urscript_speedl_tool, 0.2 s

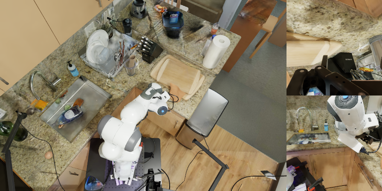R 81 1305 688, -11 66 74, -98 -20 4, 89. Camera 1617, 0 89 45, 100 0 0

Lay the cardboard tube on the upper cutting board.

speedl(in_tool([-0.170, 0.140, -0.038, -0.24, -0.20, -0.30]), a=5)
rq_move(1)
